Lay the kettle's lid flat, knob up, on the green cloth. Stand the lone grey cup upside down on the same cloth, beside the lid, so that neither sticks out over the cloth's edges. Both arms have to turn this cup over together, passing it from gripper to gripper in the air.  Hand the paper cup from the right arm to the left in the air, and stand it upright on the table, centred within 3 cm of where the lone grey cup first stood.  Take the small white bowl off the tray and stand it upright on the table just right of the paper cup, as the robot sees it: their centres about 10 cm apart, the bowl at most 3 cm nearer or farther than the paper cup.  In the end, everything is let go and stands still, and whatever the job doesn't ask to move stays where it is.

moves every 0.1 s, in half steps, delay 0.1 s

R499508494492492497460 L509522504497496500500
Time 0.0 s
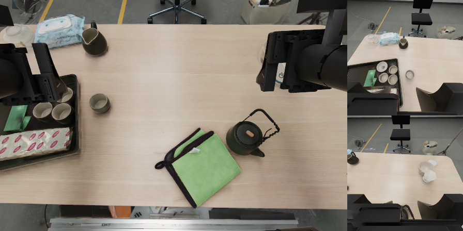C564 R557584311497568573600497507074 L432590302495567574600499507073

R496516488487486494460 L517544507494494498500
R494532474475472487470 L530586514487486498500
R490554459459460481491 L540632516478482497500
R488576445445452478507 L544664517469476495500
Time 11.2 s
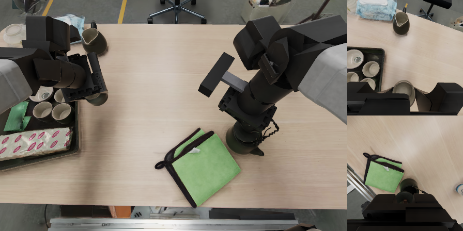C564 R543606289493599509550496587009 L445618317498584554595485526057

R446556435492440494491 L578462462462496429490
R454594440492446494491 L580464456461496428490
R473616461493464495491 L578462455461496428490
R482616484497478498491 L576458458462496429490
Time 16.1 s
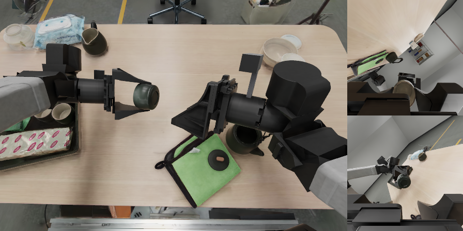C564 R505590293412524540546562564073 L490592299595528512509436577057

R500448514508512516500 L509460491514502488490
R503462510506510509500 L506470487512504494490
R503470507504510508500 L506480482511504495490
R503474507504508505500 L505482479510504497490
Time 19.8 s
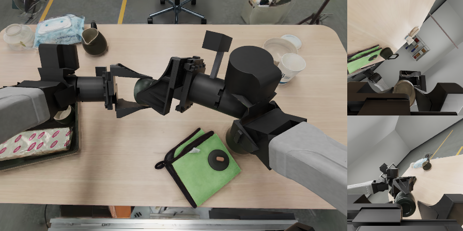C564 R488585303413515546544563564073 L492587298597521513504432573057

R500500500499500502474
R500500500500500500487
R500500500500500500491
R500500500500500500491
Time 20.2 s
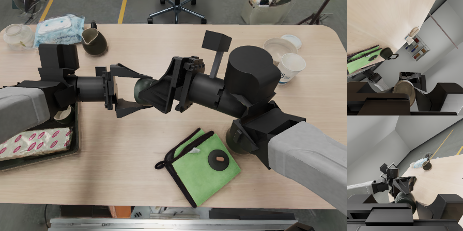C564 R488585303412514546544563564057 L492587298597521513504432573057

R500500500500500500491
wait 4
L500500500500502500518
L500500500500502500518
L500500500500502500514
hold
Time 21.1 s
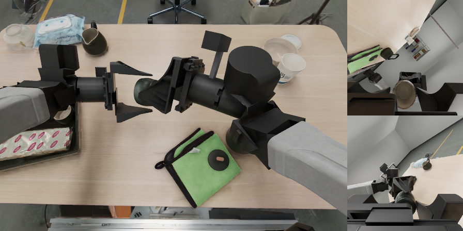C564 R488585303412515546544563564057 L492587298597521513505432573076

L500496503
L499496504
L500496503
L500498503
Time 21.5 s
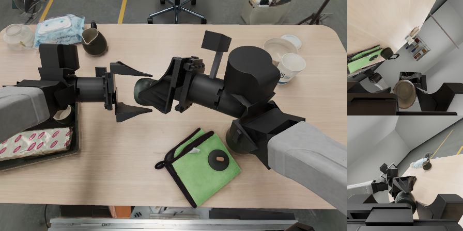C564 R488585303412515546544563564057 L492587298597521513505432573074

R524498487500500497490 L476496500
R549496473 L452494498500500500500
R570518447493498475490 L429494503516502512500
R586544421485496455490 L413504512527504524500
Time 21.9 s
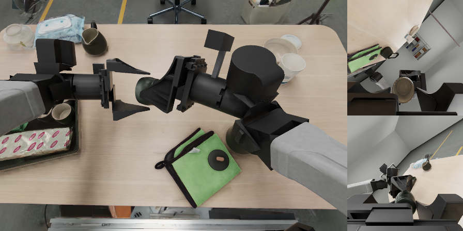C564 R492583303414515549546562563057 L488583299597522513507428569074

R574578406476492434490 L431520515537508534500
R566608404468490424490 L452542505537510541500
R564618410464492416490 L467556501537512548500
R564620406467492412490 L472556512539512552500
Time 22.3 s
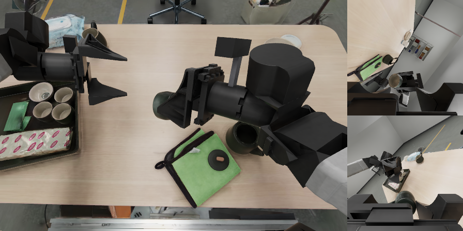C564 R499590294421542545561552559057 L479581303593532517520415548074

R568614404468492411490 L468554524545512554500
R574610406469492409490 L466554527545512554500
R580608412469494409490 L465554532544514556500
R584610413469494409490 L466554534543516557500
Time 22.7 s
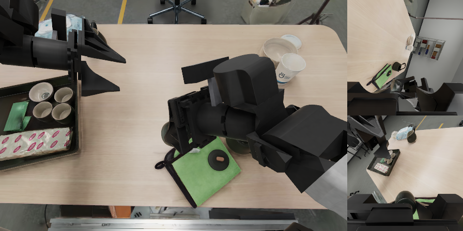C564 R503601284438569537574536557057 L475583306587545522540412525074

R587604412469496409490 L465554536542518559500
R587594415472496411490 L463554535542518559500
R577584432476496427490 L460554535540520561500
R570576447483498441490 L459554537539520559500
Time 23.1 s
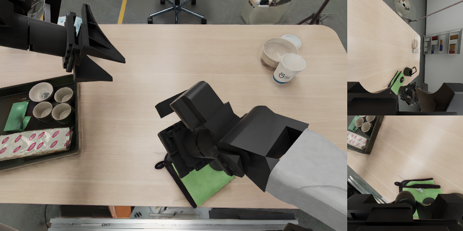C564 R509618271473594522581510558057 L471585312574560529564424494074

R557570465487502459490 L459552540538522561500
R545572471490502473490 L457550540538522561500
R539576473489502480490 L455548542536522563500
R527574480492500487490 L454546541535524564500
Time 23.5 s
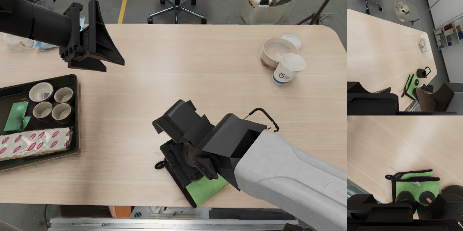C564 R514626269486597519582500558057 L467587316563569535577443472074

R515550489497500493490 L454542544534524563500
R509530491 L453540545532522562500
R509518491 L457540540525518555500
R511518488 L459538537521512547500
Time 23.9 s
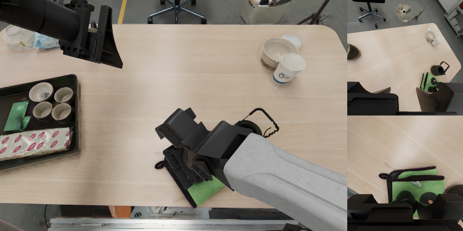C564 R515631269488598519582499557057 L463590321547578541584475451074

R513518485 L467530533514506532500
R514518483495500497490 L474526530509502521500
R513516485495500497490 L479522527506498512500
R513514485493500495490 L484522526506496509500
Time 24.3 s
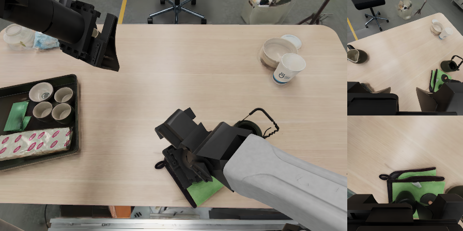C564 R515631269488597520582499557057 L460590322541581543583485447074

R513514485493500495490 L485520524504496508500
R513514485493500495490 L487522522504496508500
R513514485493500495490 L490522517501496506500
R513514485493500495490 L492522511
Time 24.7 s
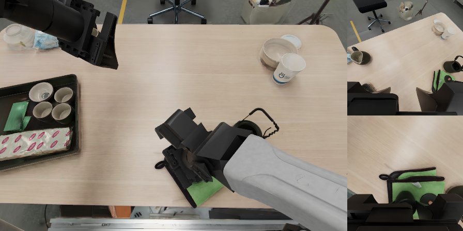C564 R515632269488597520582499557057 L459590325539580546584490447074

R513514485493500495490 L495522504
R513514485493500495490 L497516500
R513514485493500495490 L500508497
R513514485493500495490 L498500499
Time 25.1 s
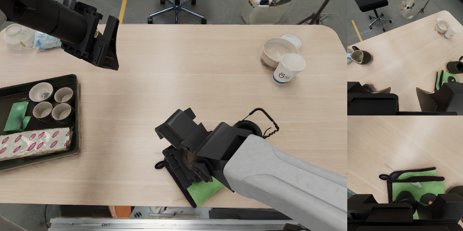C564 R515632269488597520582499557057 L458593325537581545584490447074

R513514485493500495490
R513514485493500495490
R513514485493500495490 L502498497
R513514485493500495490 L502498497
R513514485493500495490
R513514485493500495490
R513514485493500495490
R513514485493500495490
R513514485493500495490
R513514485493500495490
R513514485493500495490
R513514485493500495490
R513514485493500495490
R513514485493500495517
R513514485493500495517
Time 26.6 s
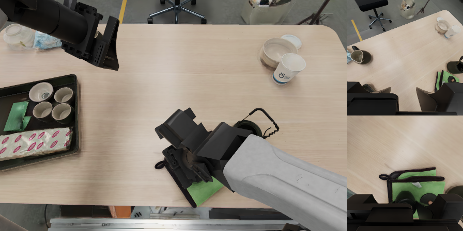C564 R515632269488597520582498557060 L458593325537581545584490447074

R513512485493500495514
R507504490
R502498494
R501498496
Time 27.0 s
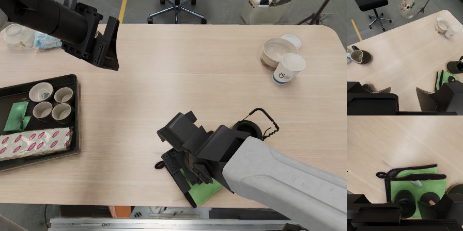C564 R516634267490598518582498557074 L458593325537581545584490447074

R502498497
R502470497
R505442496
R517394510506502502500
R529354525514504508500
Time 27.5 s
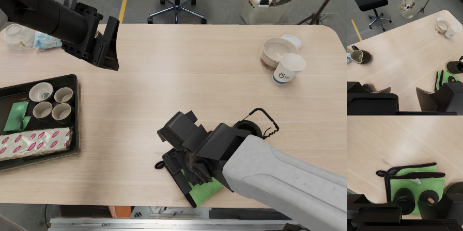C564 R517630267492598516582497557074 L458593325537581545584490447074

R565346551530506514500
R602362570538510515500
R633396582544510511500
R639416587547506509500
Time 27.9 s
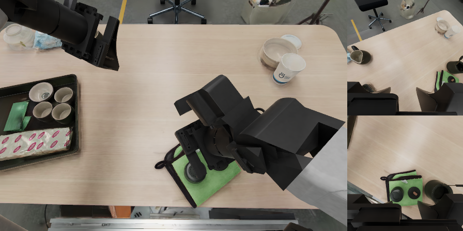C564 R525610276484593533587498549074 L458593325538581545584490447074

R635436593555502509500
R626448602560498513500
R619464612566496515500
R614466623572494517500
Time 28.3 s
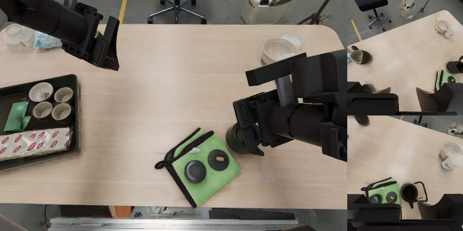C564 R554602291486581557595494532074 L458593325538581545584490447074

R609470629577492516500
R608468635581492514500
R607480640582492512500
R608496641581492511500
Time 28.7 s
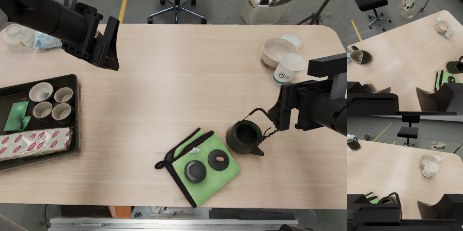C564 R572604304485563576597497522074 L458593325538581545584490447074

R609512634580494508500
R607514630581498506500
R595518619579500502500
R589522610576502500500
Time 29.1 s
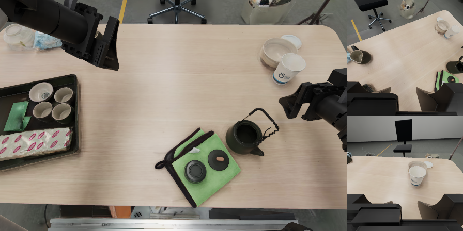C564 R591620322483539590599504517074 L458593325538581545584490447074

R566516586565500495500
R546512560551500490500
R527472541542498486500
R520438531536498484500
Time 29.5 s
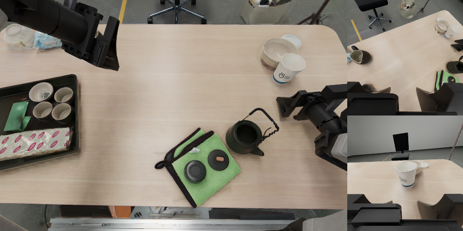C564 R597633329484525595599506515074 L458593325538581545584490447074

R517440522526498487500
R511456515519498491500
R509466511515498493500
R510470510512498494500
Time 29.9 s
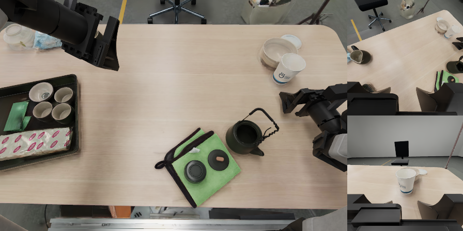C564 R598629331485517597599500515074 L458593325538581545584490447074

R510476507509498494500
R510484507507500497500
R509488504
R505494503
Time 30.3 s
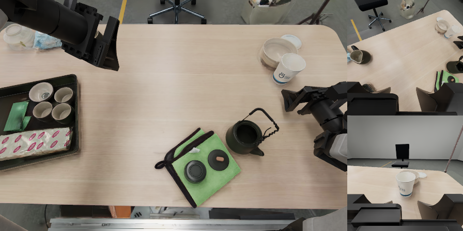C564 R599626332484513598599498516074 L458593325538581545584490447074

hold
hold
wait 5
R497506525
R495510548
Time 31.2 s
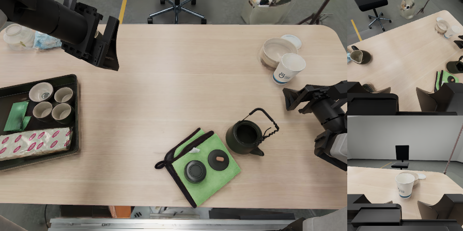C564 R599625333484512598599497516074 L458593325538581545584490447074

R491512565
R484516564
R483522544492502504500
R490528535489504505500
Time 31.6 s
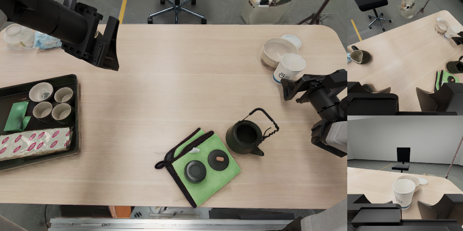C564 R598623342482508598598494519074 L458593325538581545584490447074

R493532527487506505500
R490534527487506505500
R488532521487506505500
R490532517488506506500
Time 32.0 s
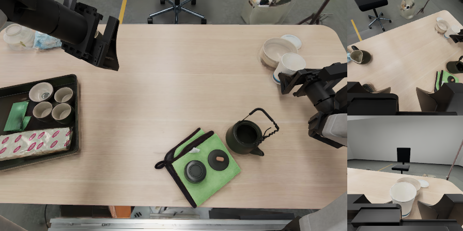C564 R598624347482508598598494519074 L458593325538581545584490447074

R492532514488506506500
R493530517489506505500
R491530516489506505500
R490528517489504505500
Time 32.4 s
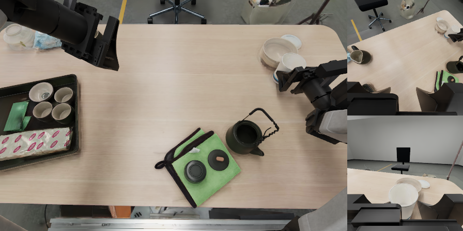C564 R597624351482508598598494518074 L458593325538581545584490447074

R491528513488504504500
R493528507488504504500
R493528503488506504500
R493530500488506504500
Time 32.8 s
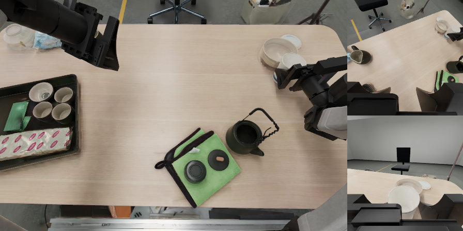C564 R597624352482508598598495518074 L458593325538581545584490447074

R493528500488504504500
R493528500489504505500
R494524498490504503500
R498516499493502503500
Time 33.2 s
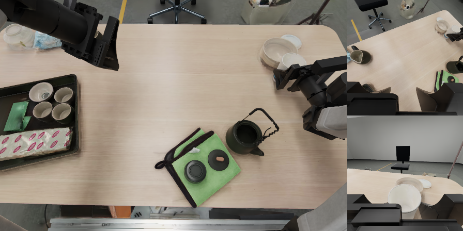C564 R596627352483511598598497517074 L458593325538581545584490447074

R501510498
R503504500
hold
hold
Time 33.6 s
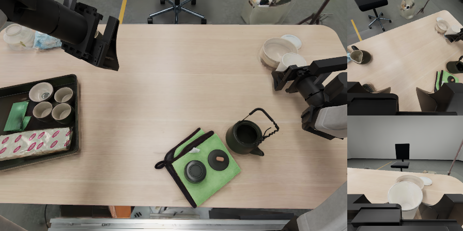C564 R596629352484513598599498517074 L458593325538581545584490447074

R502496501
R502496501
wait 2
R500498500501500498495
R500498500501500498495
R500498500501500498492
R500498500501500498492
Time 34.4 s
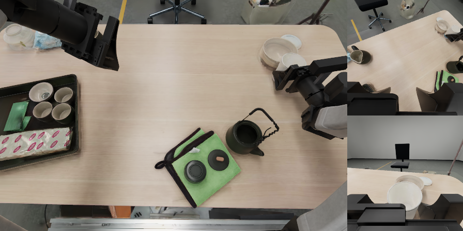C564 R596628352484513598599498517066 L458593325538581545584490447074

R500498500500500500492
R500498500500500500492
R500498500500500500495
R500498500500500500495
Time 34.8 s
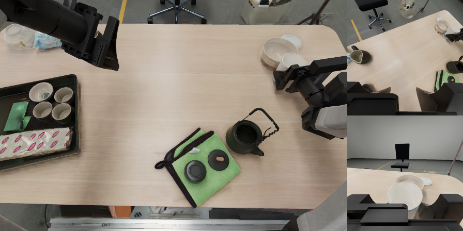C564 R596628352484513598599498517063 L458593325538581545584490447074

R501478498501500498506
R500456497
R498424496
R498392496
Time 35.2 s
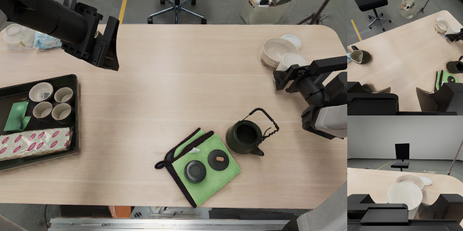C564 R596628352484514598599498517063 L458593325538581545584490447074

R498382496
R500394497
R498436496
R496470495
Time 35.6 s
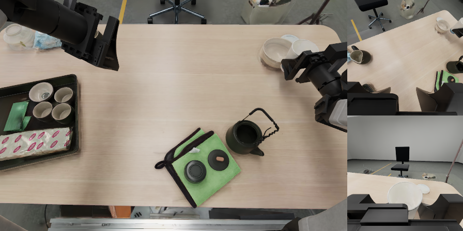C564 R596613352484512598599497517063 L458593325538581545584490447074

R497484493
R498480496
R500474497
R498472499
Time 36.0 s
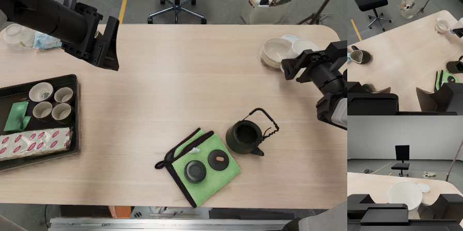C564 R596614352484515598599499517063 L458593325538581545584490447074

R498470499
R500474500507500497500
R500484500
hold
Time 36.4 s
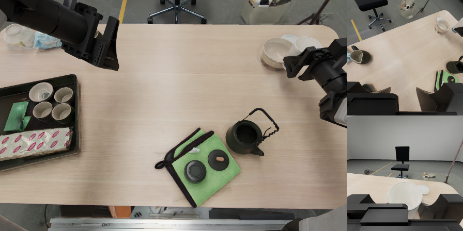C564 R596611352484513598599498517063 L458593325538581545584490447074

hold
hold
R473502496500494500500 L500500500500500500460
R448502490500488500500 L500500500500500500460
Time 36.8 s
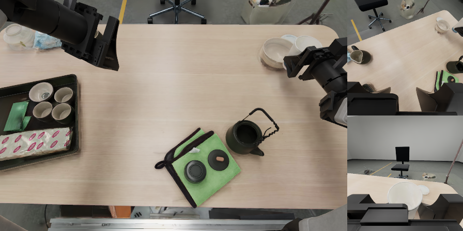C564 R596611352484513598599498517063 L458593325538581545584490447060

R402502479500478500500 L500500500500500500469
R363502469500468500500 L500500500500500500491
R342502464503462500500 L500500500500500500509
R335498463504458498500
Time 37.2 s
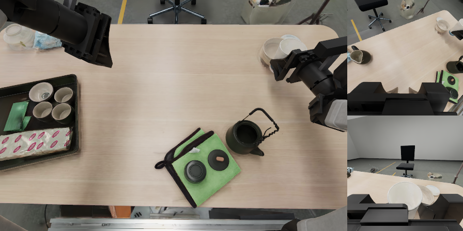C564 R578611349472515595596499529063 L458593325538581545584490447031

R336496462506456499500
R334494461506456499500
R335494459506456499500
R335496456506456499500
